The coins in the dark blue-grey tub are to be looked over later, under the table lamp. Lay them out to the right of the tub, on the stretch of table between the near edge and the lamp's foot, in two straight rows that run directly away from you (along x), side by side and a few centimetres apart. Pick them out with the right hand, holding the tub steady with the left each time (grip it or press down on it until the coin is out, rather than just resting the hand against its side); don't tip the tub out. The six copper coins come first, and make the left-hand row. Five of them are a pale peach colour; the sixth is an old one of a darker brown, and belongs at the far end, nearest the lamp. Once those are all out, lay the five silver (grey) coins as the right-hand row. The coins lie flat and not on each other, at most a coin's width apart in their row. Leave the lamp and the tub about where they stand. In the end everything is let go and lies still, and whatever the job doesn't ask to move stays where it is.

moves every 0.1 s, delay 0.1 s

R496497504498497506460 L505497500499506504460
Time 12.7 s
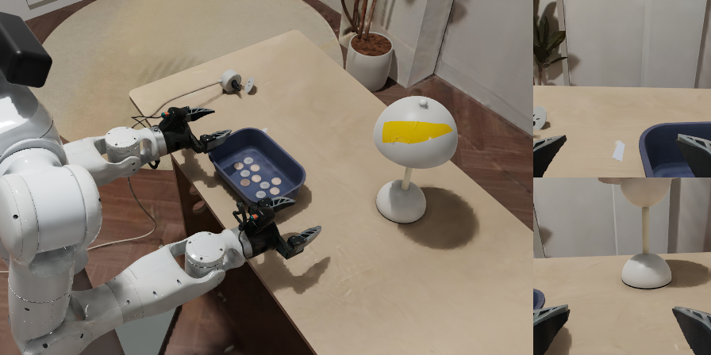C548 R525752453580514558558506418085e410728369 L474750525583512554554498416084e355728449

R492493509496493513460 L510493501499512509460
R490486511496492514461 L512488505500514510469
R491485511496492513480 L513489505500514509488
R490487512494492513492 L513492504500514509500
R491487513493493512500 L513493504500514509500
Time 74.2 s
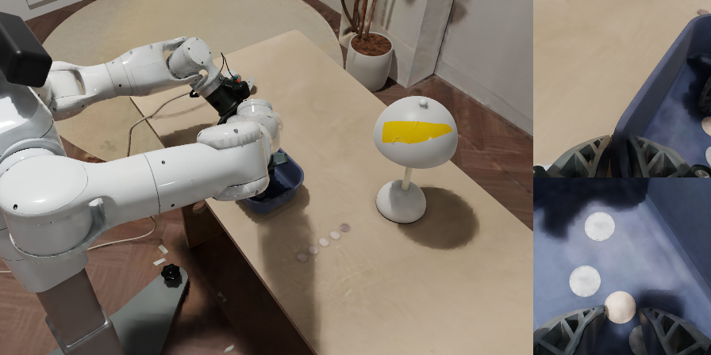C548 R495773498497595531600500509030e490668412 L497762525565571473464497407010e385711507

R501501500500500500490
R500501500500500500494
R500501500500500500494
R500501500500500500494
R500486499500500500504
R500472498
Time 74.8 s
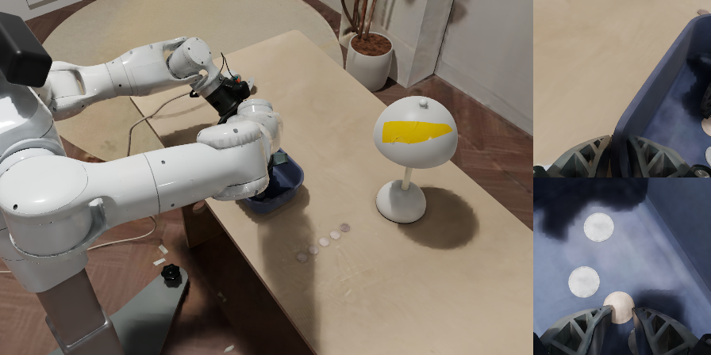C548 R495772497497595530600500509023e490666410 L497762525565571473464497407010e385711507

R504462495501502500500
R505463491502504500500
R507469482501506500500
R507473478501506500500
R508479474501507500500
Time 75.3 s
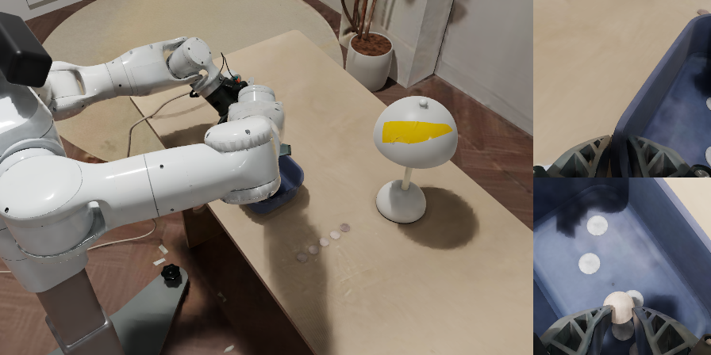C548 R498757490500595531600500501023e495658400 L497762525565571473464497407010e385711507

R509483471501508500500
R509487469500509500500
R509489469500509500500e504487470
R509492469501509501500e502488471
R511495466500509500500
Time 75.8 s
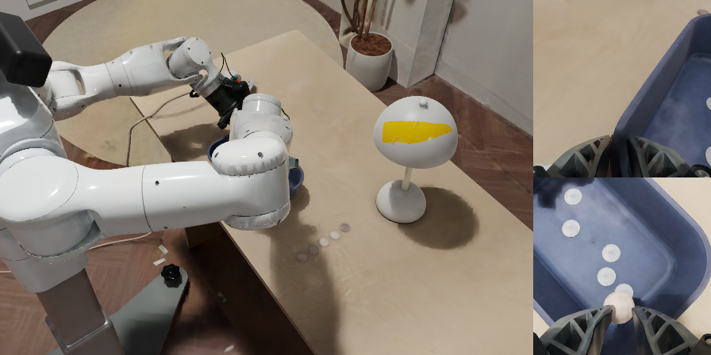C548 R502752476504595531599500486023e498654386 L497762525565571473464497407010e385711507

R511497465500509500500
R509498467501509500500
R510500467500510500500
R510501467500510501500
R510503468501509500500
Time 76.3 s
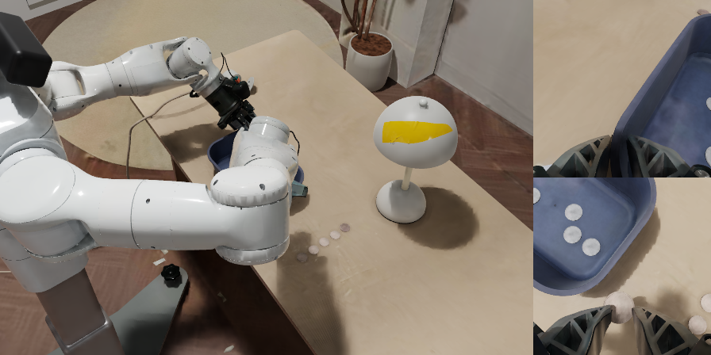C548 R508752458510595529595500469023e498652371 L497762525565571473464497407010e385711507

R511505467500509500500
R509509468500509500500
R510510470501509500500
R507517471500508501500
R507522473500507501500
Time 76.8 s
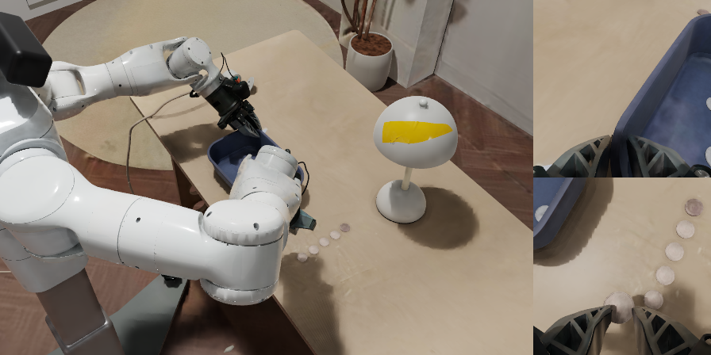C548 R514756442515595528589500455023e495654358 L497762525565571473464497407010e385711507

R505525480500505500500
R504524486500504500500
R502521491499503501500
R501512495
R501509499e500509499
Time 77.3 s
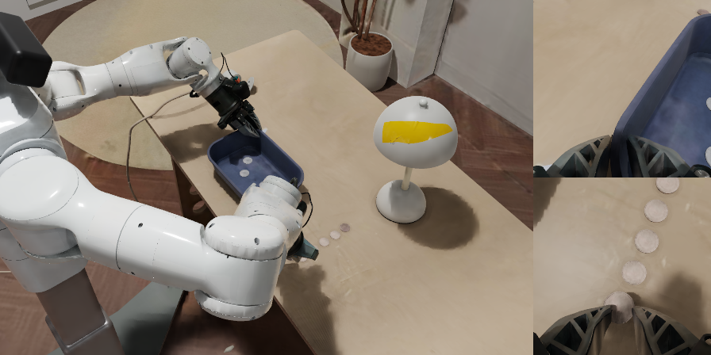C548 R516768434516595526585500448023e495658355 L497762525565571473464497407010e385711507

R501510501e500509500
R501510500
R501507501
R500507501
R500507501
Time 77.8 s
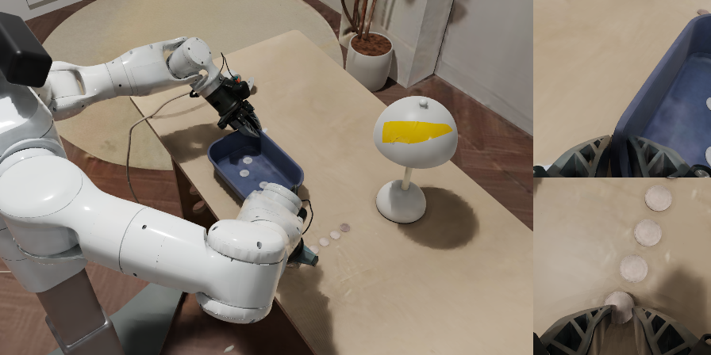C548 R516772434516595526585500448023e495661356 L497762525565571473464497407010e385711507

R500507500
R501507500
R501504500
hold
R500502499
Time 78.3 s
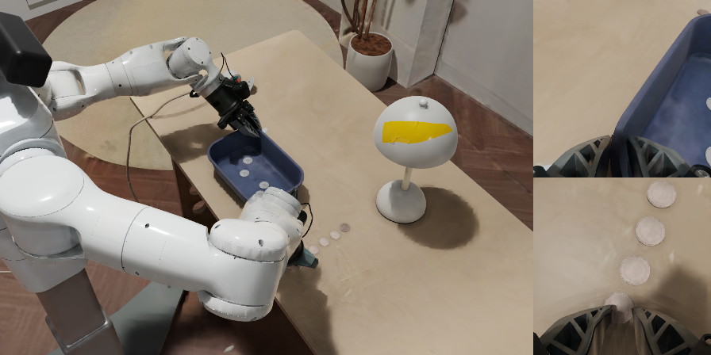C548 R516774435516595527585500448023e495662357 L497762525565571473464497407010e385711507

R500502499
R499501499
R499501498
R499502498
R499502499
R499501499500500500514
R499501498500500500511
R499487499500500500507
R500473499
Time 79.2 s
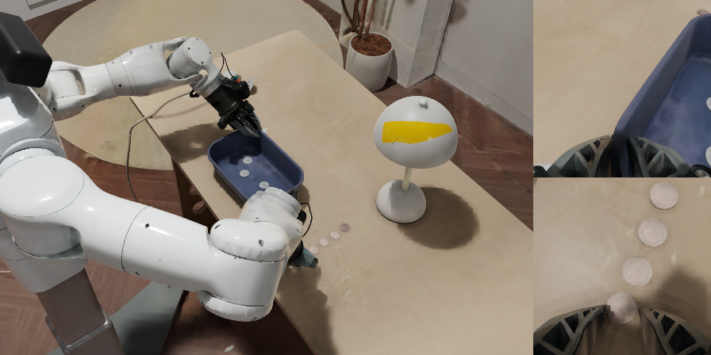C548 R516774434516595527585500448033e495662357 L497762525565571473464497407010e385711507

R500464508
R500462514
R497466521501501499500
R496470525
R493476531e505499514
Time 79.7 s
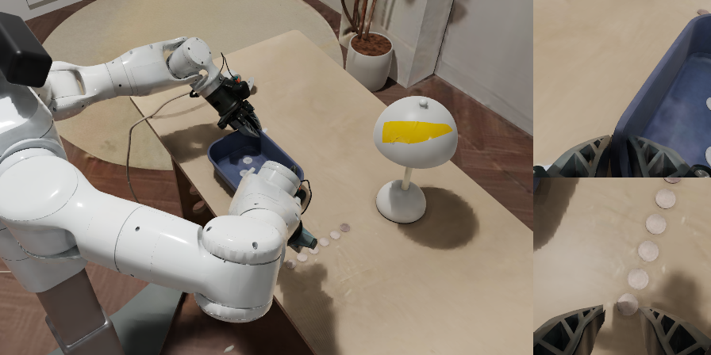C548 R514758440517595525584500446033e495657357 L497762525565571473464497407010e385711507

R493480533501501500500e506501519
R491486536
R493489536
R493492536501501499500
R493494536
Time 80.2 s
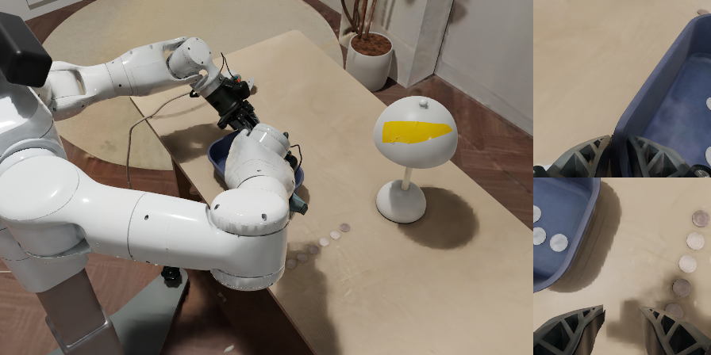C548 R510752454517595525584500445033e497656367 L497762525565571473464497407010e385711507

R491497536501501500500
R492498536
R492500535500502500500
R492501535e499512531
R492504535501501500500e497515530
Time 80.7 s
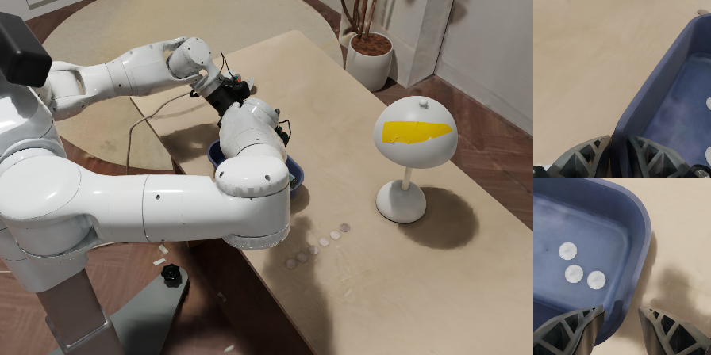C548 R506752473519595525582499443033e498659385 L497762525565571473464497407010e385711507

R491507535501502501500
R492511533
R493514532
R496510519
R497512513501501500500
